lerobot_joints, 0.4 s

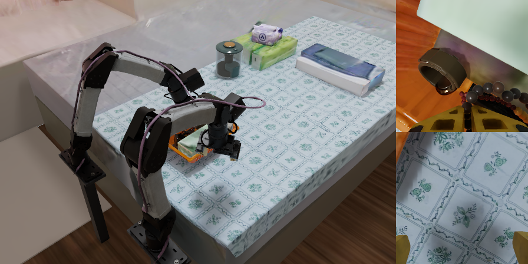R joints 5 85 69 -60 -8 -26, 300 -179 138, 23 16 -96, 54 -84 -1, 79. L joints -21 111 82 -41 -3 41, 413 79 72, 34 -8 -94, -83 -49 -26, 4. Camera -325 -769 943, 52 57 -64, 74 -67 0
{"right_j1.pos": 5.4, "right_j2.pos": 84.5, "right_j3.pos": 68.7, "right_j4.pos": -60.3, "right_j5.pos": -7.8, "right_j6.pos": -26.0, "right_grip.pos": 84, "left_j1.pos": -21.0, "left_j2.pos": 110.7, "left_j3.pos": 81.9, "left_j4.pos": -40.7, "left_j5.pos": -2.7, "left_j6.pos": 40.6, "left_grip.pos": 5}

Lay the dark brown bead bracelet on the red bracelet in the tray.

{"right_j1.pos": 5.4, "right_j2.pos": 84.5, "right_j3.pos": 68.7, "right_j4.pos": -60.3, "right_j5.pos": -7.8, "right_j6.pos": -26.0, "right_grip.pos": 85, "left_j1.pos": -21.4, "left_j2.pos": 111.0, "left_j3.pos": 79.6, "left_j4.pos": -36.8, "left_j5.pos": -2.5, "left_j6.pos": 39.5, "left_grip.pos": 0}
